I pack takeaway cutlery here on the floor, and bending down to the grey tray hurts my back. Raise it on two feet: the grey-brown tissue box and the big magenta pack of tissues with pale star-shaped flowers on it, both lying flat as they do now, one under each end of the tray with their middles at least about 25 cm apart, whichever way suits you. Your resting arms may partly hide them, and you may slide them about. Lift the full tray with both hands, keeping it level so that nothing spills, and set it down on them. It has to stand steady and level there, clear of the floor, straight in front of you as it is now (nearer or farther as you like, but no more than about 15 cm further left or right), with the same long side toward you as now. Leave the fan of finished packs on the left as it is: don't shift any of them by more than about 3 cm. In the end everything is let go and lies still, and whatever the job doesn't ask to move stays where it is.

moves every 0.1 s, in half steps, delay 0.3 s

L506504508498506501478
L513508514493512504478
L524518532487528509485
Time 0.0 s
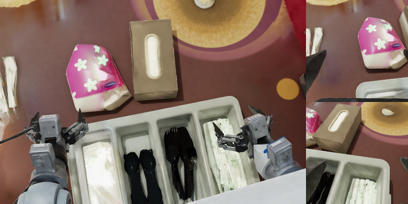C574 R546748314470561573592498540101e612668185 L441745316488557582599507509102e449688166

L535524545482538512500
L536530556480544517500
L544530563480550519500e387496619
L544534563481550524500e393486632
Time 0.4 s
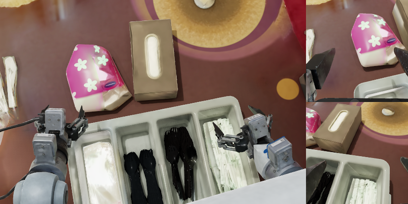C574 R546748314470561573592498540101e612668185 L445748319497562578599511495081e441689173

L542534564484550527500
L547536561486550527500
L541538560485548529500e421444660
L541536560489546530500e454454651
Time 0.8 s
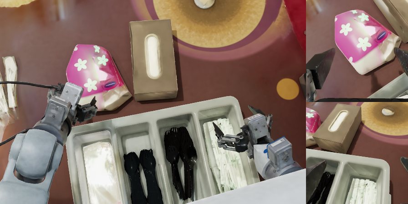C574 R546748314470561573592498540101e612668185 L454754331513573567589522459081e420688196

L534536564493546533500e493472633
L543538560496544528500
L541536562500544529500
L537538561502544530500
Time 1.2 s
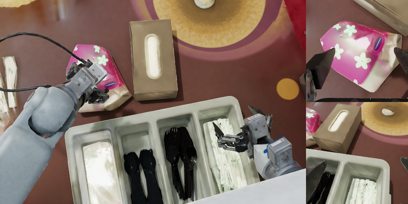C574 R546748314470561573592498540101e612668185 L463762343518582555564533430081e408680225

L541536562504544530500
L534534556505538526500
L531532551506534523500
L517526534505522518500
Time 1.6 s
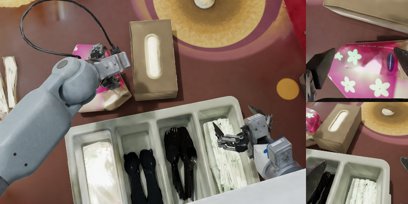C574 R546748314470561573592498540101e612668185 L473769355518585550530543415081e413677247

L508518521503514511500
L504510509501506504500
L496502505e506506500
hold
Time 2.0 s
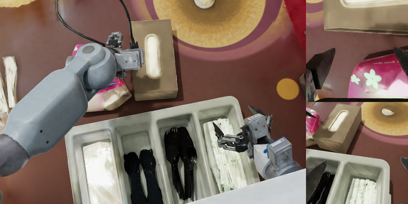C574 R546748314470561573592498540101e612668185 L479774364516585550505550413081e420675259

hold
L503502497
L502502499
hold
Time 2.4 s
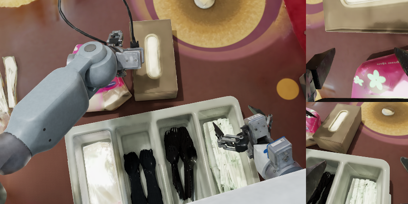C574 R546748314470561573592498540101e612668185 L479774365516585550503550414081e421675260

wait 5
L501518502
L503534505
L501556504
L500570506
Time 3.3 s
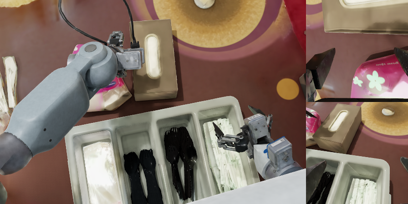C574 R546748314470561573592498540101e612668185 L479775365516585550503550413081e422676260

L499576504
L497572503
L517546505500502500500
L538524505
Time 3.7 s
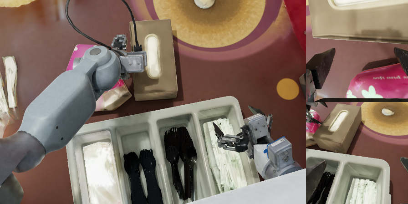C574 R546748314470561573592498540101e612668185 L481786366517585550503550414081e429679262

L568506509502504494500
L593500508501506490500
L602498507501506488500
L597498509501506488500
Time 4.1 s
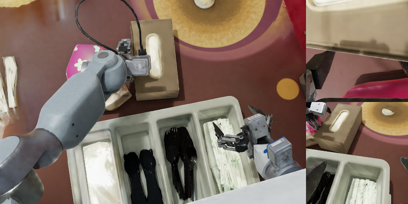C574 R546748314470561573592498540101e612668185 L485794368517585550502550414081e437682264

L593500510501506490500
L593498510501506490500
L574498509500504492500
L552498507500502494500
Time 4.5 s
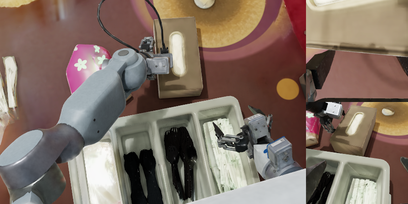C574 R546748314470561573592498540101e612668185 L503794369525583549502551414081e447683267

L524498505
L512496503
L510494503
L510494503
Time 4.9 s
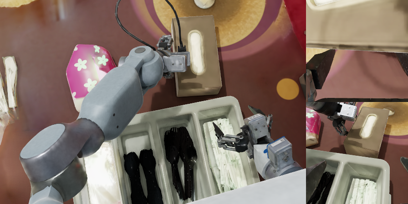C574 R546748314470561573592498540101e612668185 L516794371530582549503550414081e455684270

L508496502
L506496502
L501498502
hold
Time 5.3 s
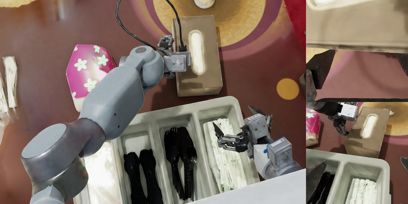C574 R546748314470561573592498540101e612668185 L517794371531582548503550414081e456684270

hold
R501502498500500500460 L491486502500500500465
R503504497498500499460 L484472499500500500465
R506508493498502499460 L470448496502490492475
R509510492496504499473 L462436487503482488492
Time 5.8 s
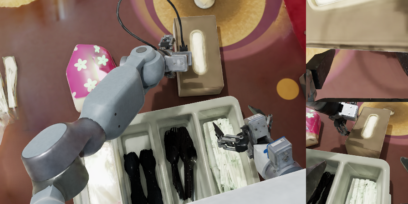C574 R546748314470561573592498540097e612668185 L517793371531582549503550414076e454684269

R513514489495504496485e517494507 L463424477506472481500
R514516487495504496493e522492510 L475412470510464474500
R513518483495504496500 L468418453507460475500
R514524479492506498500 L458430436505458476500
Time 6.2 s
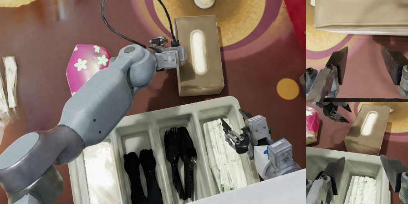C574 R548750313471563572592498538050e612668185 L511782370531579553514552416046e443685263

R519528476490508497500 L448456414502456480500
R523528478490508497500 L441480395495456482500
R525528478490508497500e508492500 L436498382490456483500
R528530477491508495500e512494503 L432504383492456483500
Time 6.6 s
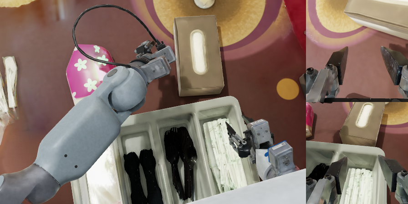C574 R551754310475567570594498535046e614666185 L503766361525570566547551428046e431690244

R522530475491508495500 L429510378492456483500
R520530473488508497500 L427510377490456485500e437464422
R522530475488508497500 L432506381493460488500e460470407
R525530478491508495500e507498504 L439506380496460484500
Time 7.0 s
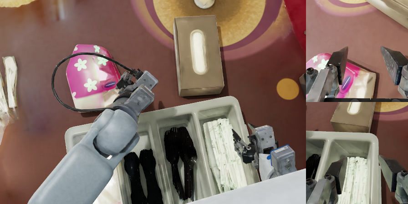C574 R556759306481571567596498529046e614665184 L490765340513570570575540447046e427695218

R523530479492508498500e510498507 L434512375497458482500
R516532480492506498500 L427510377499456483500
R515534484492504498500 L427510377499456483500
R512534487492504498500 L430510376499456483500e487442401
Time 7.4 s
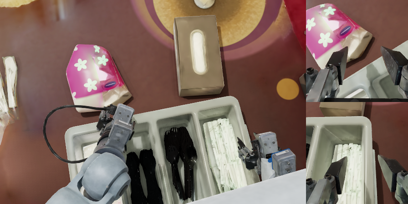C574 R560765302487576563597497524046e614665184 L476765318499572570592528472046e420689198

R509530490494504498500 L429520380498462485500e480436417
R508528494e511506513 L431528384496470486500
R506524495e516504517 L434540396491478489500
R504520495498500499500 L439546408488486490500
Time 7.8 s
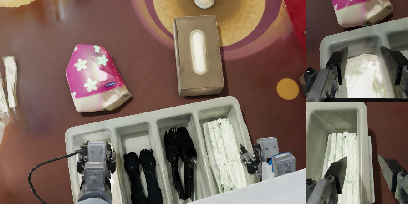C574 R563771298490580560598497521046e614666184 L462766295486572568599515504046e419680176

R501512496 L454538435490494493500
R502508499 L465528455493498496500
R500504500 L483514479
L491510487
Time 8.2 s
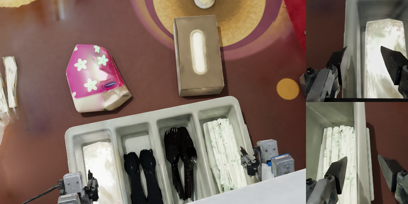C574 R564776297491581559598497520046e615667186 L451772277484576563598506518046e415669166

L496506493
L495504494
L497504495
L497506495
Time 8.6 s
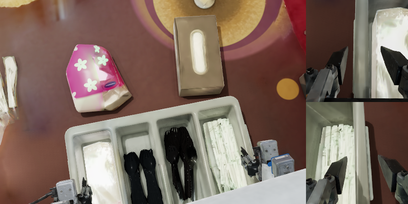C574 R564776297491581558598497520046e615667186 L448774274484577561598505519046e413666165

L497504495
L499502496
hold
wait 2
R500512500 L498512501
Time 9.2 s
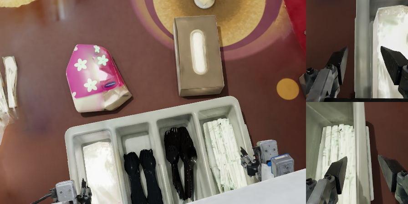C574 R564776297491581558598497520046e615668187 L447775273484578561598505519046e413666165

R499524502 L498524501
R499532502 L497532503
R499536502499500498500 L499536504
R499534502 L497534503498500499500
R499530502e505516520 L498532501
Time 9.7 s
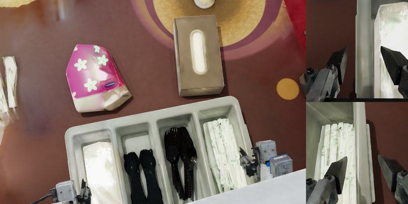C574 R564779298491581558598497519046e614669187 L447778273485578561598505518046e414667165

R499516502e508508515 L499518502
R502506501 L500508500
hold
hold
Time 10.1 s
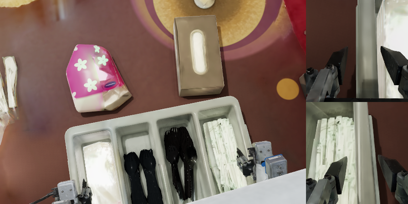C574 R564785298491581558598497519046e613672190 L446784273485579560598505518046e416670167

L501500502
L501500502
L501500502
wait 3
R500500500500500500460 L502500501500500500460
R500500500500500500460 L500500500500500500460
R500500500500500500465 L500500500500500500466
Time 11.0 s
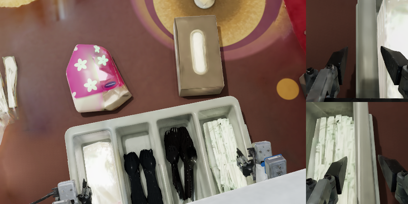C574 R564786298491581558598497519046e614673191 L446785273485578560598505518046e416671167

R502500501500502500480 L496500499499500502478
R502500501500500500480 L496500499499500502478
R500500500500500500480 L496500499499500502478
R500492500 L496490499
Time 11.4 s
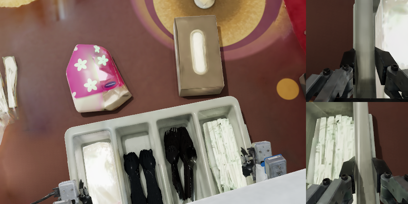C574 R564786298491581558598497519020e614672191 L447785274485578560598505518023e416671167

R500482500 L496480499
R502462501 L497462503
R502444509 L497444510
R501448513 L496448513
R499460512 L496460513
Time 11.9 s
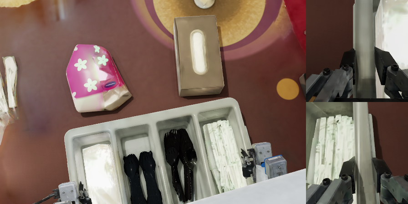C574 R564784296491582557598497519020e614671190 L447783272485580559598505518023e415669166

R502478509 L497478510
R502486509 L497486510
R500490508 L496490507
R500492508 L496492507
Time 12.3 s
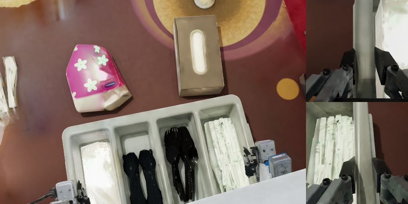C574 R564777297491582557598497519020e616668188 L447776272485579559598505518023e413666166

R502492507 L498494508
R502494507 L498494508
R502494507 L498496506
R501496504 L497498503
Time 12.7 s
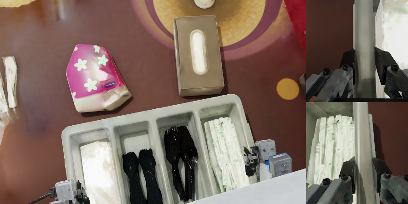C574 R563777297491582557598497519020e616668188 L447775272485579559598505518023e413665165

R501498502
hold
hold
R500488508 L498488508
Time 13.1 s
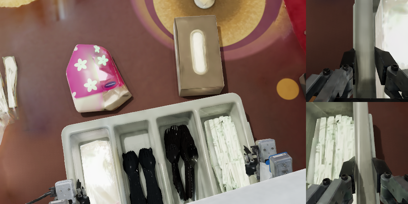C574 R563776298491581558598497519020e616668188 L447775273485579560598505518023e412665166

R500478515 L496478515
R496456534 L494454536
R494440550 L492438550
R489430582 L485430581
R485432602e509550563 L483432601
R482452622e507568591 L480452619
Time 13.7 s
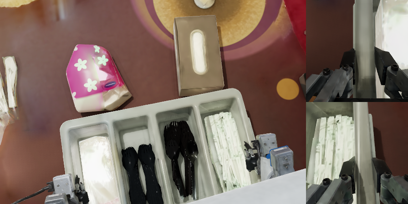C574 R563771301491582557598497520020e616669190 L446770277485580559598505518023e411665167

R479470631 L478470627
R479490629 L476490626
R480498627e521548643 L476498626
R482502628e533530659 L479502625e496540607
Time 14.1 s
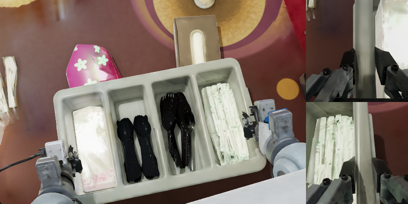C574 R560760321491582557598497519020e618678203 L443759297485579559598505517023e411672176

R481502630 L479502625e490526616
R480502627 L476500626
R482504628e495506640 L479502625
R484502614e491498624 L481504611
